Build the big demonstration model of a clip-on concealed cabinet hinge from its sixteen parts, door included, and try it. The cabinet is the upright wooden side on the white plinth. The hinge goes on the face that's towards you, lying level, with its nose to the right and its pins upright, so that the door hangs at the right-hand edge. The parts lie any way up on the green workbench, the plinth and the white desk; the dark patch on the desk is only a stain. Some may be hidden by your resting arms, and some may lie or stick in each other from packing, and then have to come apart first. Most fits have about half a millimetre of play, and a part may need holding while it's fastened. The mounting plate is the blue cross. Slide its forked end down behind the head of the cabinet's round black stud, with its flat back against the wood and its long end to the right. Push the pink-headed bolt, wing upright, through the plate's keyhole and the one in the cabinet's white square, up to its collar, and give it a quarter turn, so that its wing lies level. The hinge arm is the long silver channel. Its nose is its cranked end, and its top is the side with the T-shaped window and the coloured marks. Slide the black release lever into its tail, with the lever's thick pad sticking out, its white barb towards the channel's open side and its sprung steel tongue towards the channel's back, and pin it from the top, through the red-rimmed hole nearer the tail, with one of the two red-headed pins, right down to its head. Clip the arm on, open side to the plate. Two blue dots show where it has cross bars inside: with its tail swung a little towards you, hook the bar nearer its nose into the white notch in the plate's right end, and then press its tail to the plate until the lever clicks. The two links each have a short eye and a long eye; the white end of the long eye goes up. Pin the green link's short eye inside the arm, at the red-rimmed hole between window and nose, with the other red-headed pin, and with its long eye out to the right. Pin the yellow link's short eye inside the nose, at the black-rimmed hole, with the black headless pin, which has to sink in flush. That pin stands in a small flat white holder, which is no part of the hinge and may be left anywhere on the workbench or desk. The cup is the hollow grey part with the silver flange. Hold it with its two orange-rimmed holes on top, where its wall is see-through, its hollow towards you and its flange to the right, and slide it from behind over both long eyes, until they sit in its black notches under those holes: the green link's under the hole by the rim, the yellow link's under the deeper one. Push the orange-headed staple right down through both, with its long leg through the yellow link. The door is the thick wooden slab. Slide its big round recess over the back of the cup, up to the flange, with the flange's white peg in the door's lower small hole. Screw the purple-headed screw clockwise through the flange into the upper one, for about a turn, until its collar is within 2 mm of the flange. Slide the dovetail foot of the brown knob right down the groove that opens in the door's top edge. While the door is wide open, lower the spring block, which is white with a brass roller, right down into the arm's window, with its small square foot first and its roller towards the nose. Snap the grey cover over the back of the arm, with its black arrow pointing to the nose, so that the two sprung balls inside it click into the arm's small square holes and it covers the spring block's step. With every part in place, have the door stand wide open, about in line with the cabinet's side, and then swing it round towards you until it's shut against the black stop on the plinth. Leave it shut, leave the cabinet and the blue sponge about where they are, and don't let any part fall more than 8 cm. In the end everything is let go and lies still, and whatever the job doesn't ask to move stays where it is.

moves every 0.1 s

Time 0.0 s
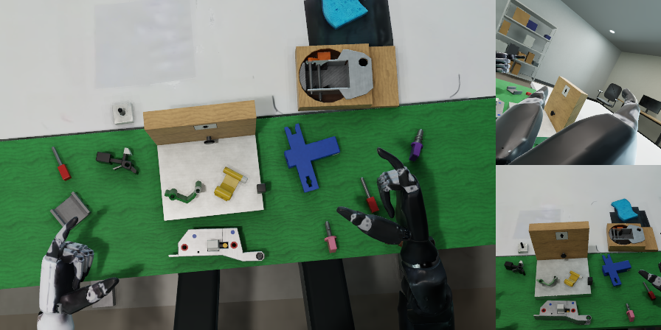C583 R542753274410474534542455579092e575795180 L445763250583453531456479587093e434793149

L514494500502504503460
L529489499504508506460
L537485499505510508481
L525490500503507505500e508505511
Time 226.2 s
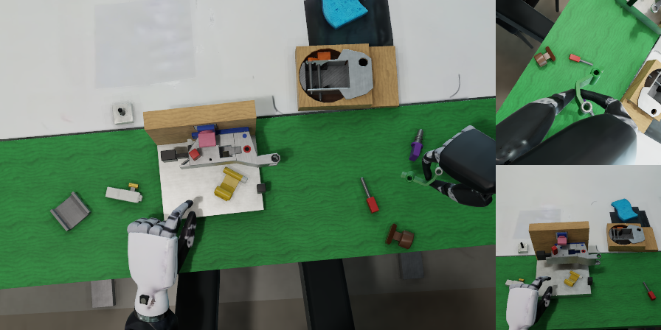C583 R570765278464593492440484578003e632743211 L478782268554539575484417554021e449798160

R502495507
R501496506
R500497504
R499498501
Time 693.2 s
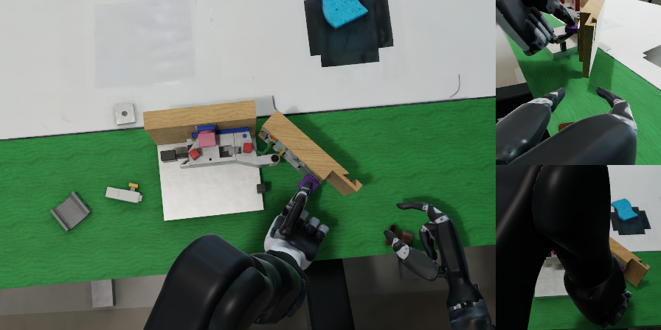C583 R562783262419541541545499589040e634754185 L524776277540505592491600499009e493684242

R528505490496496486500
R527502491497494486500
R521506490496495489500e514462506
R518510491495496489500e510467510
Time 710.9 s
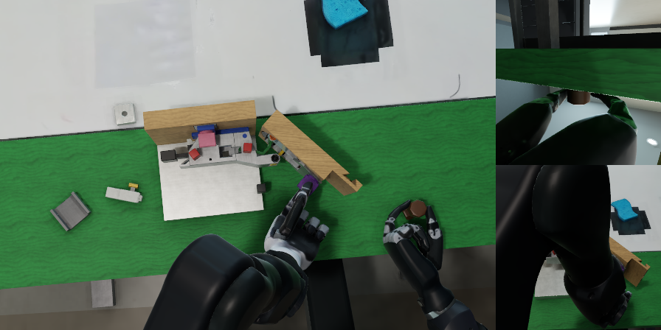C583 R574796270531513594405501531026e622772174 L524776277540505592491600499009e493684242

R500501500500500500478
R500500500500500500478
R501500500500500500478
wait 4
R498482502498499502490
R497464503497498503490
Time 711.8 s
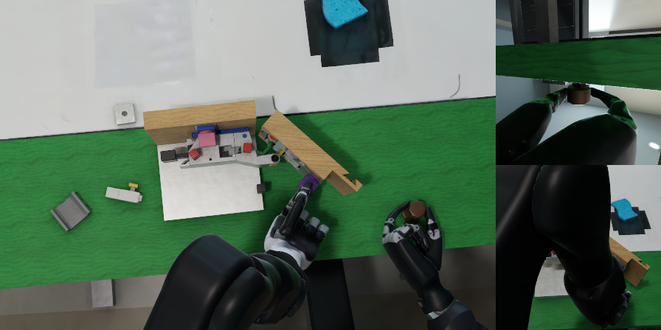C583 R573794269530518594405499531027e623770174 L524776277540505592491600499009e493684242

R497461504495493506490
R498468505492489509490
R500476506490488508490e522470515
R501476507491488508490e520470515
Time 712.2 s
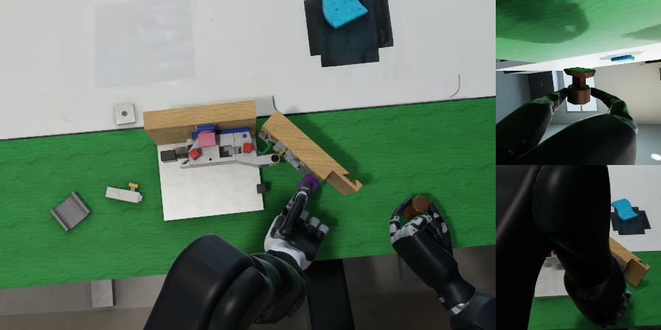C583 R571784271514534593403487520027e631761179 L524776277540505592491600499009e493684242

R498477507490489509490
R498479507489489508490
R499476510490489507490
R499476511490490507490
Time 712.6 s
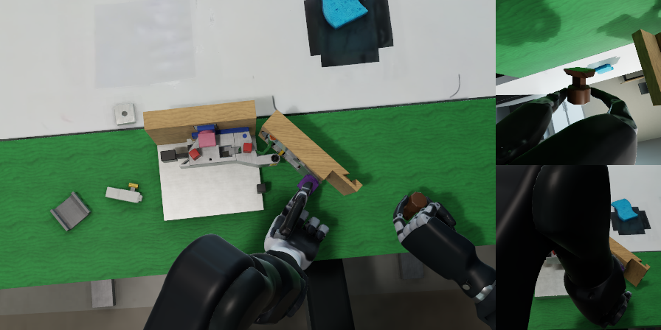C583 R569778271493552585404474509027e636751185 L524776277540505592491600499009e493684242

R498476512490491508490
R496476512489491509490
R495477513489492509490
R494477514489493509490e504470529
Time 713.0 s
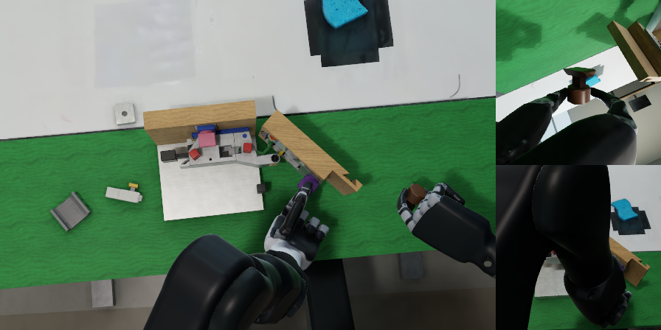C583 R566772274475565572409460504027e638743193 L524776277540505592491600499009e493684242

R492478513488494510490e503470530
R494473517490496509490
R493469519491497510490
R490478514488497511490e496483524
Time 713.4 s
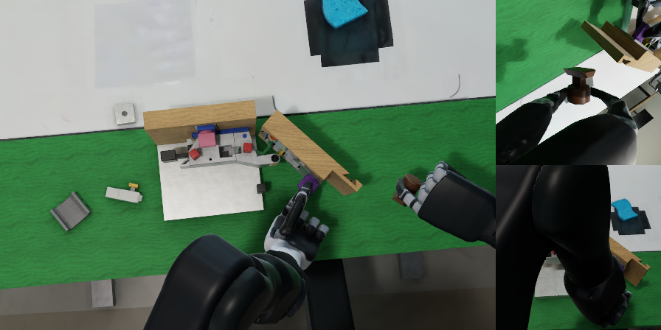C583 R562766277460573555416447509027e638736202 L524776277540505592491600499009e493684242

R488483512488499512490e496484523
R488479514490501512490
R487477514490503513490
R485487510488503513490
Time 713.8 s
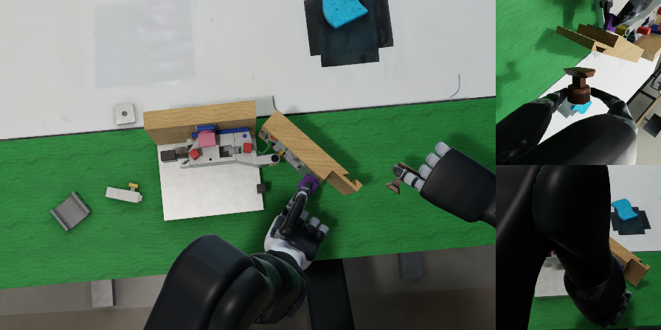C583 R559760281448573544427435522027e636733208 L524776277540505592491600499009e493684242

R483493506488504513490e495498513
R483496505489506514490e495499511
R484491507492508513490
R484490507494508513490
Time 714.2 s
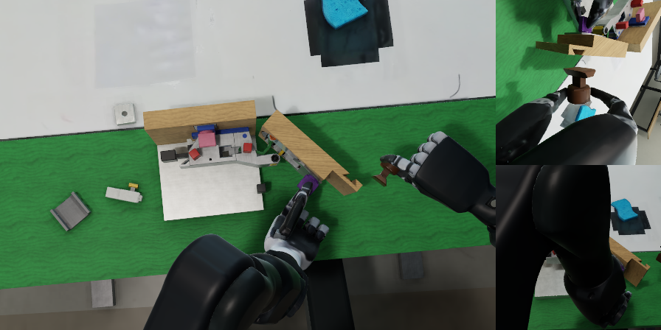C583 R554759283438569538443428539027e635735211 L524776277540505592491600499009e493684242

R486499501495505509490
R488503499497502504490
R490504499
R490502500499500501490
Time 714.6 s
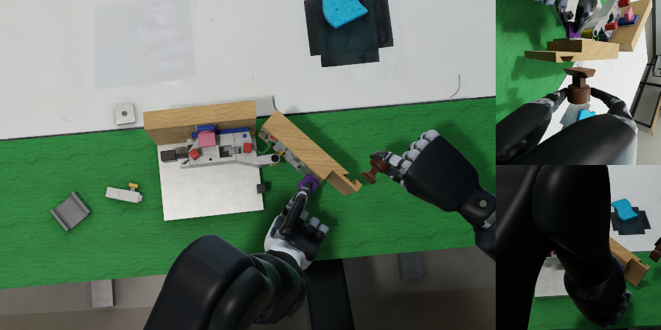C583 R550759284436567538449426543027e633738212 L524776277540505592491600499009e493684242

R490502501499501502490
R490502500
R491502500e497500506
R494501499e498497505
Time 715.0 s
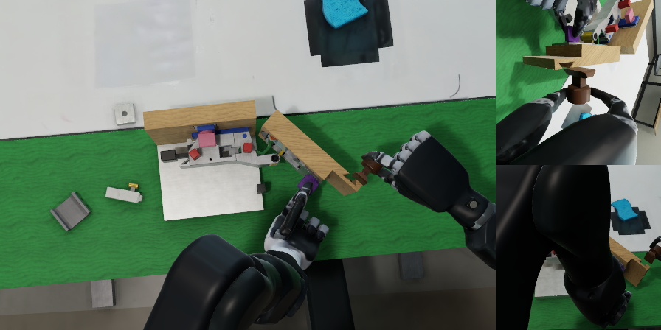C583 R547762283436567537450426546027e632739213 L524776277540505592491600499009e493684242

R497497501
R498493503
R499497502
R499498501
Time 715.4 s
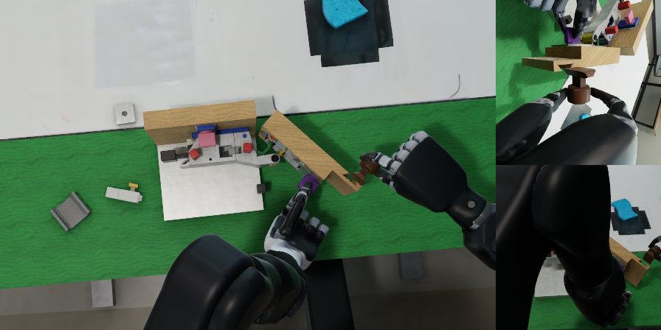C583 R547761284435566538450426545027e632739214 L524776277540505592491600499010e493684242

R499498501
R500498501
R500498501
R499498501
R499498500
R500498501
R500498501
R499498501
R499498501
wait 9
R498502499
R497504499
R496506499499499500490
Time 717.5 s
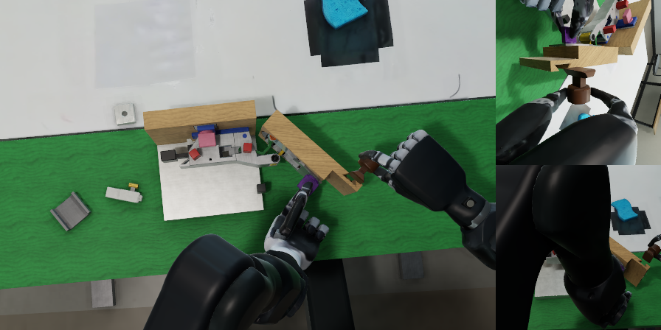C583 R546761284435566538451426545027e632739214 L524776277540505592491600499010e493684242

R495506499
R497505499
R498503499
R500502499
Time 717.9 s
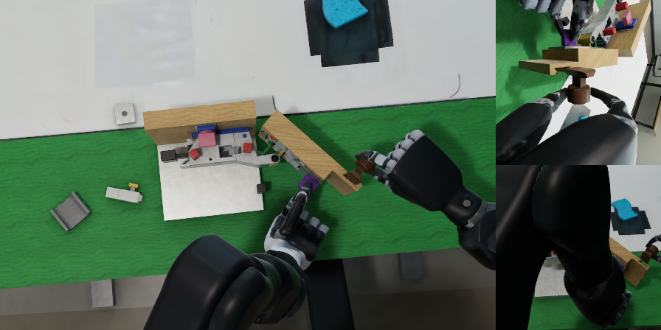C583 R545761284435566537451426545027e631740215 L524776277540505592491600499010e493684242

R500502499
R500502499
R500502499
R500502499
R500502499
R500502499
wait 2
R500504499
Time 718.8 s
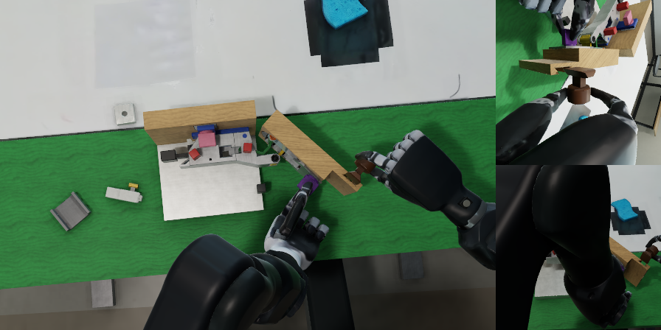C583 R545762284435566537450426545027e631740215 L524776277540505592491600499010e493684242

R500507499
R500506500
R499506500
R499507500
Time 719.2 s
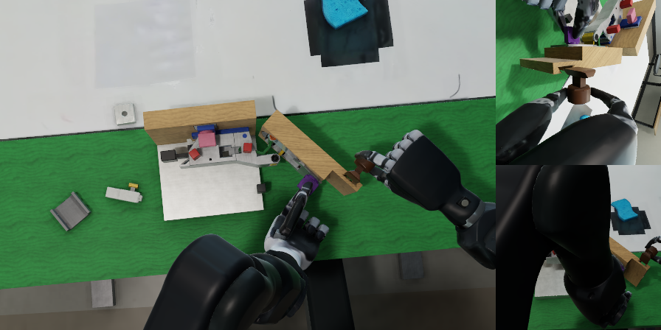C583 R545764284436566538450426545027e631741215 L524776277540505592491600499010e493684242

R499506499
R499506498
R499508498
R499508499
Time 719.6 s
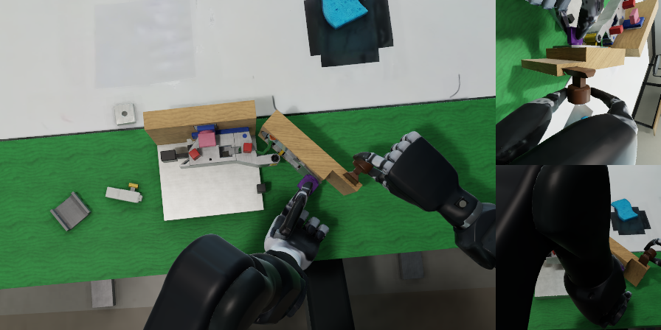C583 R545765284435566538451425544027e630742215 L524776277540505592491600499010e493684242

R499509499
R500500500
R500500500500500500490
hold
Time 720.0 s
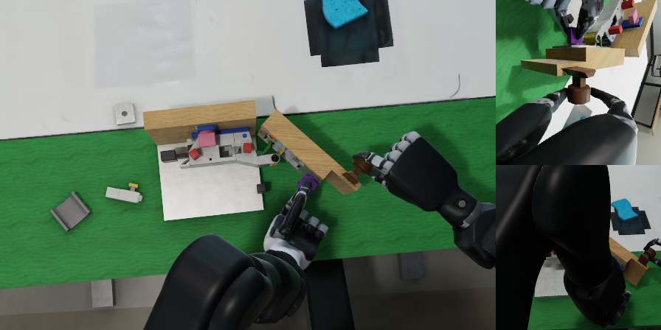C583 R545765284435565538451425544027e630743215 L524776277539505592491600499010e493684242

hold
hold
R500504500
R500507500
R500509500
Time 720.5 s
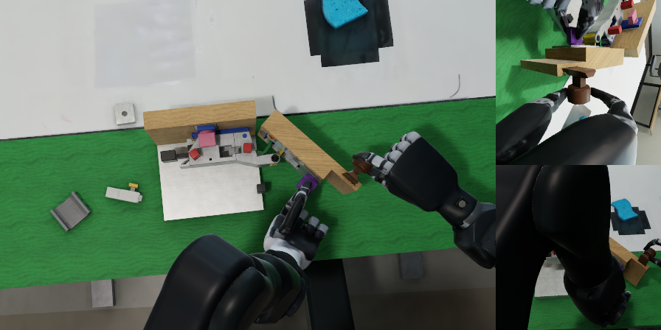C583 R545765284434564539451424543027e630743215 L524776277539505592491600499010e493684242

R500511499
R500500500500500500490
hold
hold
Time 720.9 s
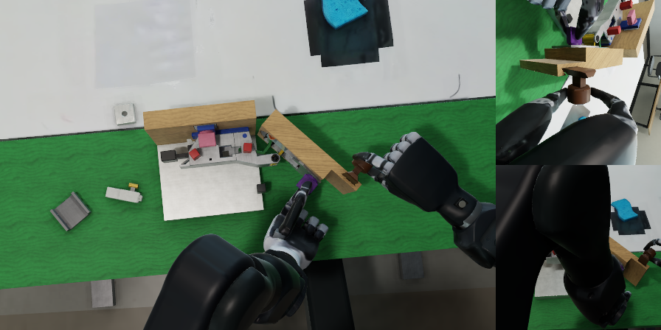C583 R545765284433564539452423542027e630743215 L524776277539505592491600499010e493684242

hold
hold
R501502500500500498490
R501503500501500496490
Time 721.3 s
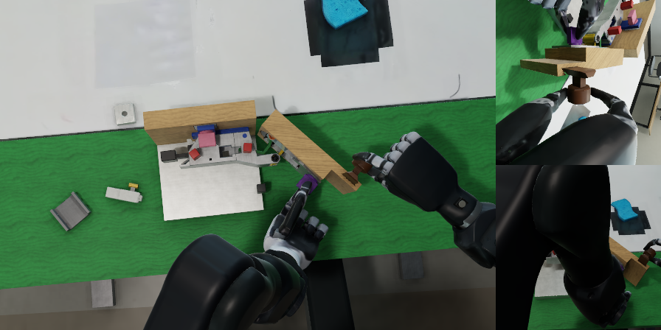C583 R545765284434564539451424542027e630743215 L524776277539505592491600499010e493684242

R501503499501500495490
R501503500501500495490
R500503500502500497490
R501504499503501498490
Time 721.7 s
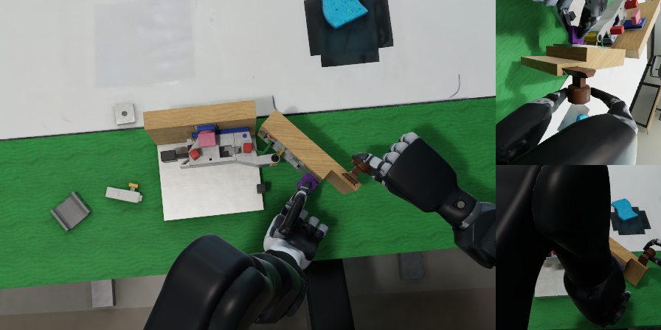C583 R544765284437566541448425540027e630742215 L524776277539505592491600499010e493684242

R501506499502501500490
R501507500501500502490
R501508500498500501490
R501508500495500499490
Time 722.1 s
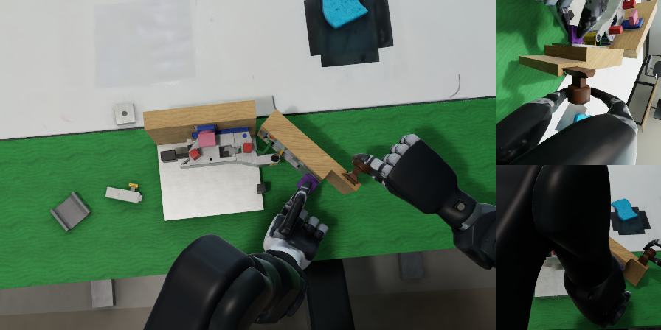C583 R545765284435564542449423539027e630743215 L524776277539505592491600499010e493684242

R500509500496500498490
R500509500
R501509500e500497502
R501509500e500497502
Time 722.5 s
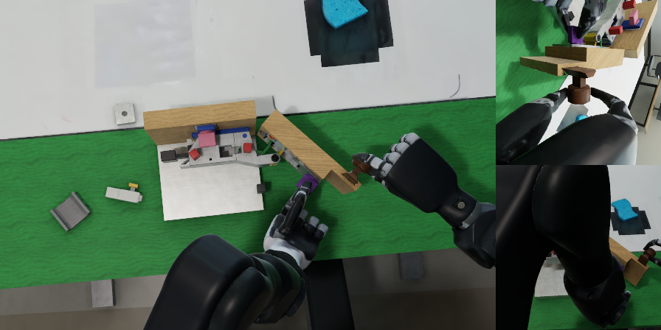C583 R545765284435564541449424540027e630742215 L524776277539505592491600499010e493684242

R500500500500500500490
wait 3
R501502500
R502502499499500499490
R503502499498500499490
R503503499
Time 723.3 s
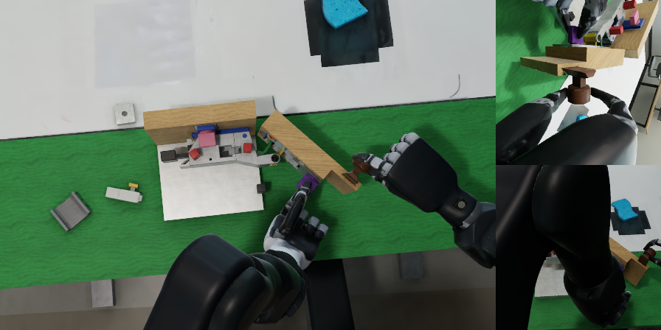C583 R545765284435565540449424540027e630742215 L524776277539505592491600499010e493684242

R503503498498500499490
R503504498497500500490
R503504498
R503502500
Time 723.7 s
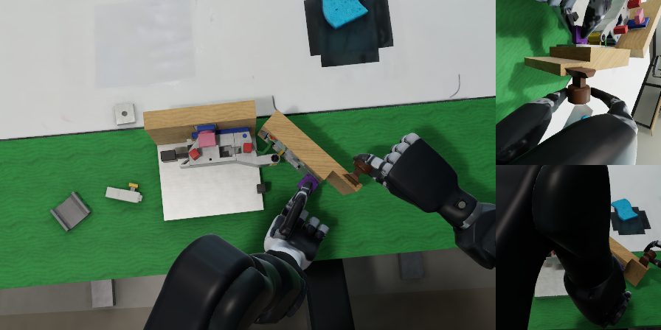C583 R545767284436566539448426542027e630741215 L524776277539505592491600499010e493684242

hold
Re501495502
Re501495502
R501498501
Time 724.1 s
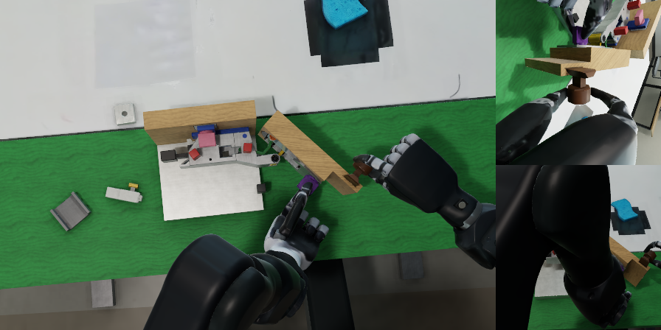C583 R545767284435566538449425542027e630740216 L524776277540505592491600499010e493684242

R501498500
hold
hold
hold
R502499500
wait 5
R499503501
R498506501
R498506501
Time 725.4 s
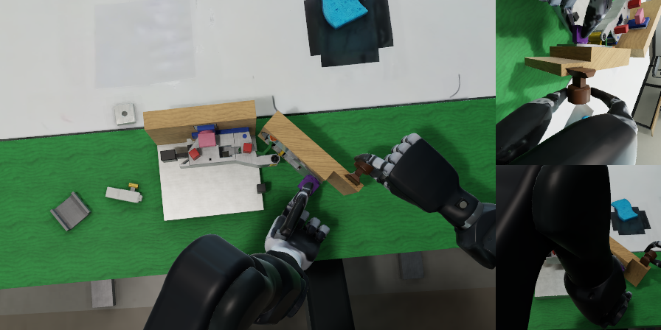C583 R546767284436566538449425543027e630740216 L525776277540505592491600499010e493684242

R498508501
R499509501
R499509500
R499509500
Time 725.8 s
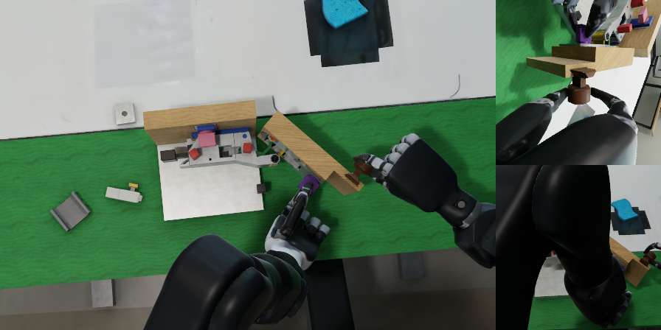C583 R546769284436566539449425543027e630741216 L525776277540505592491600499010e493684242

R499510500
R499510501
R499510501e497500504
R498511500e497500504
